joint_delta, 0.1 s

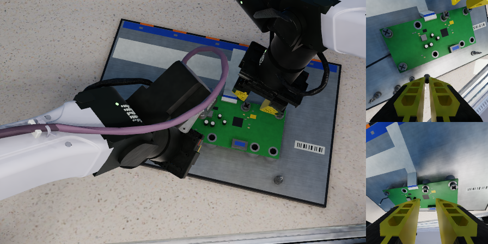R joints 28 100 70 -57 -9 62, 265 -122 77, -3 17 -99, -52 -84 -13, 28. L joints -52 94 55 -28 3 -20, 196 1 64, 18 -36 -92, -61 -77 18, 6. Camera -19 31 711, 37 -5 -93, -8 -100 2

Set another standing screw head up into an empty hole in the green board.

R456419436596397440512 L573437469548639486494
